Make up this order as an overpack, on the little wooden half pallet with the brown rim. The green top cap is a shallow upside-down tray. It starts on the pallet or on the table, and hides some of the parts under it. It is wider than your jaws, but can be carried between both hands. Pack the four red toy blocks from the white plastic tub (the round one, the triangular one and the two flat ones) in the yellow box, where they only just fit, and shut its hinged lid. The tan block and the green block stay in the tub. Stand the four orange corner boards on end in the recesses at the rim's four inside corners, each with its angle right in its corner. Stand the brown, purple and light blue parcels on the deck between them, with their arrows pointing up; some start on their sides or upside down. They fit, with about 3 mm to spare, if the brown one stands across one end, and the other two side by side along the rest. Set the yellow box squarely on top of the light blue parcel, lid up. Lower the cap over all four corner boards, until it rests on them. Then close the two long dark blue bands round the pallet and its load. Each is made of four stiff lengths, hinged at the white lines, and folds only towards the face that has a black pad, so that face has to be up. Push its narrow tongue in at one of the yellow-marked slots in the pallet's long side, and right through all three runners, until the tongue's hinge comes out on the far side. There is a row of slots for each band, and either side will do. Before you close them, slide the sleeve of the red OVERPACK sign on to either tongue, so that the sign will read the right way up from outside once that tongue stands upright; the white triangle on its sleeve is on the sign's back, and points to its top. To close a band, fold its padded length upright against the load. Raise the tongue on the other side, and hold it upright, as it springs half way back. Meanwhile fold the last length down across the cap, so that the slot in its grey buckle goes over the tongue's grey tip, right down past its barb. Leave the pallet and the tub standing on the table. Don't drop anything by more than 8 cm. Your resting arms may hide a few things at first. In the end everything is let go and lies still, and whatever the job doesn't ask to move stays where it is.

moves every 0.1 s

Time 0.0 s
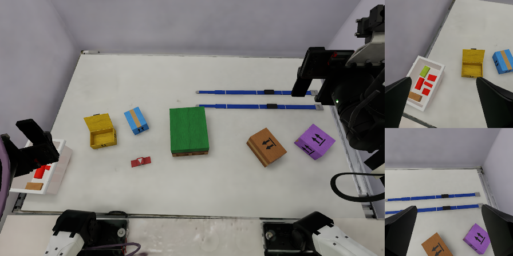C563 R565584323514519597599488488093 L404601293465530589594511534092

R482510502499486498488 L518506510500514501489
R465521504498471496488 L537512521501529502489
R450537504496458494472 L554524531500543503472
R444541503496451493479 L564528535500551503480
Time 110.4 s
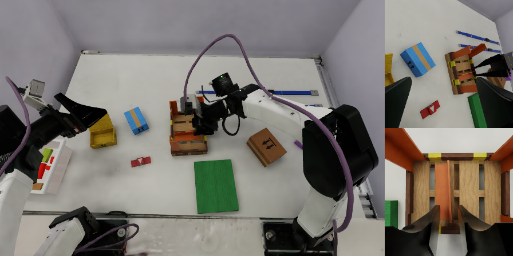C563 R498665328425566491491502600026 L425628325545529584574435483092

R501497502
R500497502
R500496503
R500496503
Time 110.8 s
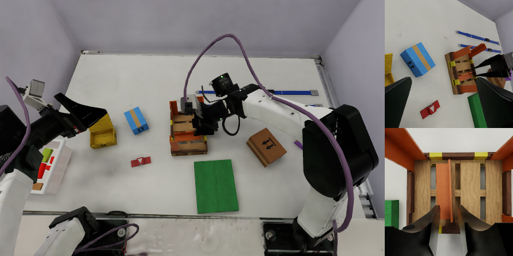C563 R498664327425566491491503600026 L425628325545529584574435483092

R500497503
R500498503
R500499503
hold
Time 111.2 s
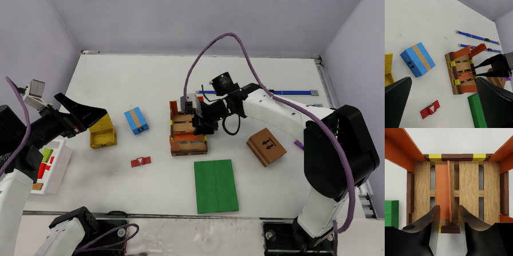C563 R498664328425566492491502600026 L425628325545529584574435483092

hold
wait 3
R494506499
R488509498501500500500
R484511498
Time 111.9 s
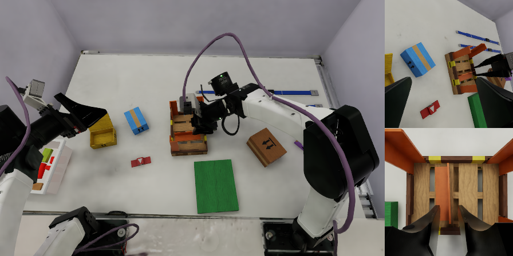C563 R496663328425565492490500599026 L425628325545529584574435483092

R483513498
R486516499500500499500
R490518501
R493522501
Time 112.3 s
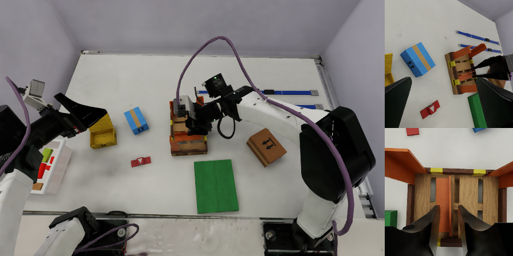C563 R492663327424565492488498599026 L425628325545529584574435483092

R494523502498501498500
R494523502498501498500
R495522501
R496520501498501498500
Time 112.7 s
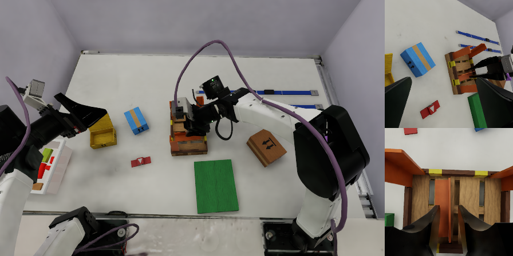C563 R491666327425565492488498599026 L425628325545529584574435483092

R497517501498501499500
R498516501497502499500
R498516501497502498500
R499516500497501498500
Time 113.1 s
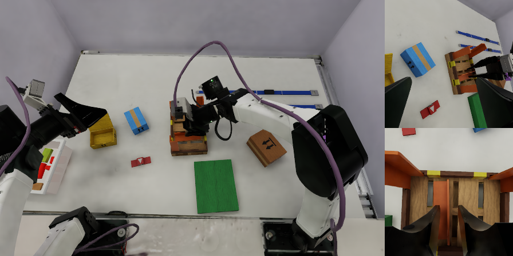C563 R490667327425565492488498599026 L425628325545529584574435483092

R500515499497501498500
R500509499
hold
hold
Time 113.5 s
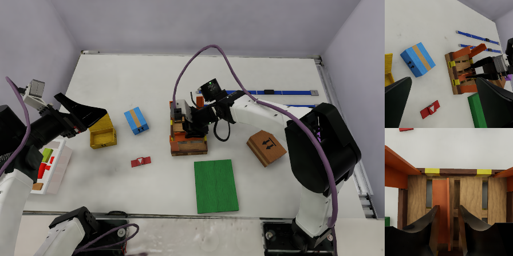C563 R490670327425566492489500599026 L425628325545529584574435483092

hold
hold
hold
R501500499500500500474 L512506504485497495491
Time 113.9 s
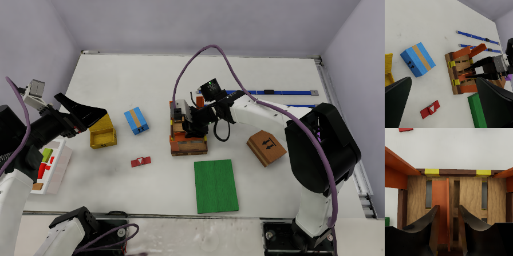C563 R490670327425566492489500599021 L425628325545530584574434484091

R501500499500500500474 L525513508469494490491
R502493498499500499483 L545509513457496484480
R503487496 L554503516451497481486
R503473500500502499500 L559497514449499478477
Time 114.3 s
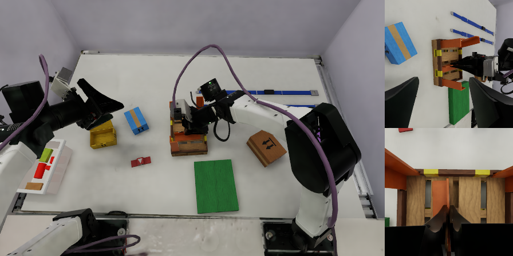C563 R490670327425566492489500599003 L441629330553551568565424506069

R502459504503503499500 L564494510447501476486
R503443516516512503498 L567491507446504474484
R503431527528519508498 L570486503445506473493
R508422530537526511498 L570484503446506473495
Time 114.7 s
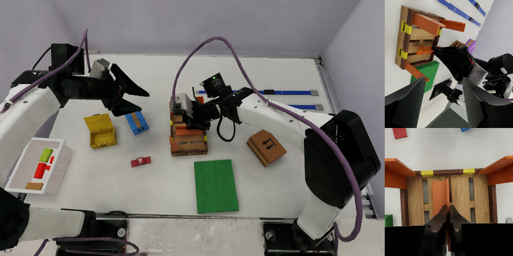C563 R492658329425566507499489599003 L461628337567564536551424540051

R511419532542530513498 L569482504446506474500
R512421533542532513498 L555485507456504479500
R513423532541532513498 L542487510465503483500
R510438526533526511498 L524489502476501488500
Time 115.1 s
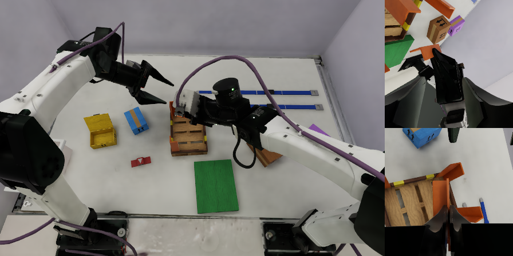C563 R495640333427550547524455586003 L478628342578562509543436564051

R507452520526521509498 L513487497484501492500
R505468516517514506498 L506488492490501494500
R505479512511510504498 L504488493493501495500
R505482510507507504498 L504491494494501496500
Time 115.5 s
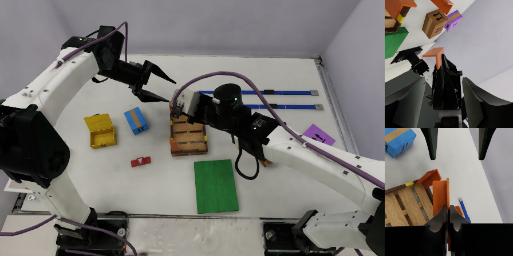C563 R495633336432541561534444575003 L479626342580560506540440569051

R504485508506505504498 L504492495495501496500
R503486505505503504498 L503493496496501496500
R502487504505503504498 L503496497497501497500
R502487503504502503498 L502499499
